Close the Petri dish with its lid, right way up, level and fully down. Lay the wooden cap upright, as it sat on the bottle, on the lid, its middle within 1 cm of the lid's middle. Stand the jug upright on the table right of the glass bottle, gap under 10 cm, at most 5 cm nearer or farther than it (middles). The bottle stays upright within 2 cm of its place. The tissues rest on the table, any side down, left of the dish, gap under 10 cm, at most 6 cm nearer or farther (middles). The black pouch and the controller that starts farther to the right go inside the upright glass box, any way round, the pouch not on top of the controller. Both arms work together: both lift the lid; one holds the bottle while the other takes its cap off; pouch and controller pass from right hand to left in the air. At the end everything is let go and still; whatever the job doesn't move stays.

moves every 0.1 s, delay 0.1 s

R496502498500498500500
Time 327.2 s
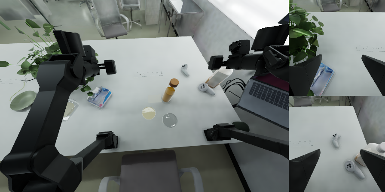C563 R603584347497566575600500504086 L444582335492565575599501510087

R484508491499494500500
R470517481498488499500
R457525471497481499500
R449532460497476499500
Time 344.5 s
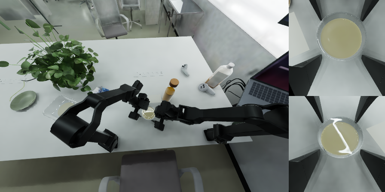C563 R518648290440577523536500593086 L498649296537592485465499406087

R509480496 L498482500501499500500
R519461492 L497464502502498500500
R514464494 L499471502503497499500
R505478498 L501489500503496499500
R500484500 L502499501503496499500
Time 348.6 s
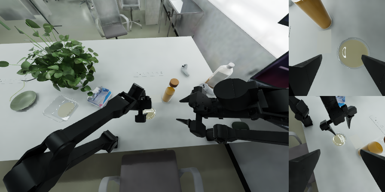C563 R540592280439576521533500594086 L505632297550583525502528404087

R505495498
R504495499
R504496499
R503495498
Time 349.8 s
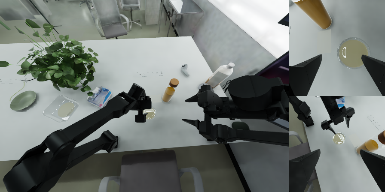C563 R544588279439576522534500594086 L505632297550583525502528404087

R503496499
R503497499
R501498500
hold
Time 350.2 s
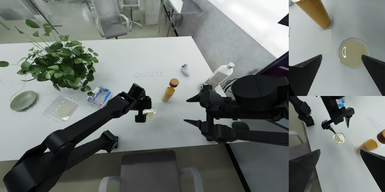C563 R545587278439576522533500594086 L505632297550583525502528404087

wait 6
R498500508501502500500
R495502529501510501500
R494503555501519503500
R499506574502525503500
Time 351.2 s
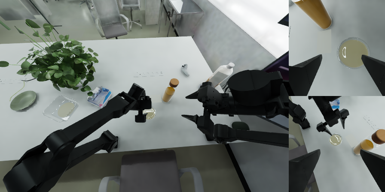C563 R544587286440575528543500590086 L505632297550583525502528404087

R508508580502526503500
R514507570502523503500
R513505547502515502500
R506503519501506500500
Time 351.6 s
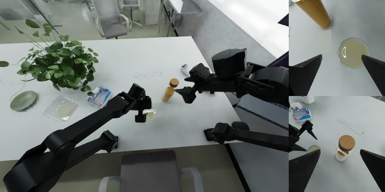C563 R548590315450571549570500572086 L505632298550583526502528404087

R502502504
hold
hold
hold
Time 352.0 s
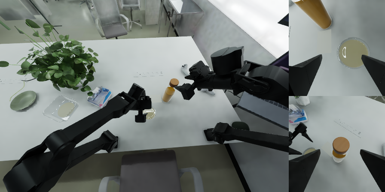C563 R549590317451571551572500570086 L505632298550583526502528404087

hold
L501500500501500499500
L502500503501499498500
L505502505501498498500
L509502508502497497500
L511502511502495495500
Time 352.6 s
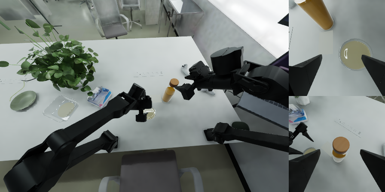C563 R549590317451571550572500570086 L507632299551581528505530405087

L513504512502494494500
L515503513503493492500
L516502514503493491500
L517502515503493490500
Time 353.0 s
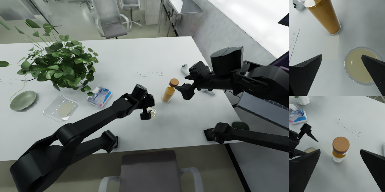C563 R549590317451571550572500570086 L512633304556575536516533407087

L518501514503492489500
L519501512503492488500
L519499512503492487500
L518497511502492486500
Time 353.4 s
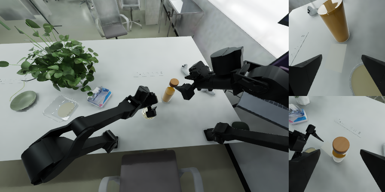C563 R549590317451571550572500570086 L520633310562564546531533411087

L517496509501492485500
L516495506501493485500
L515495504501494484500
L513494503501494484500
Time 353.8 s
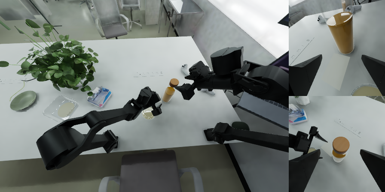C563 R549590317451571550572500570086 L527632313568550554546528416087

L511492501500495484500
L509492500499495485500
L508492498500496485500
L507492497500497485500
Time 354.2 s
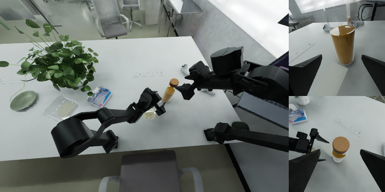C563 R549590317451571550572500570086 L531629314573534559558517420087

L505492497499498486500
L503493496499498488500
L502493496499498490500
L501495497499499493500
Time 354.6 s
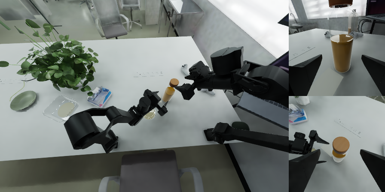C563 R549590317451571550572500570086 L533625313575521562563505422087

L501497498499500495500
L501499498499500497500
hold
hold
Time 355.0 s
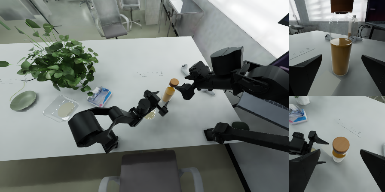C563 R549590317451571550572500570086 L534624312576516563564501423087

hold
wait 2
R499502503500501500486 L504500504
R497504505500501501486 L509500507
R496507506 L512498509
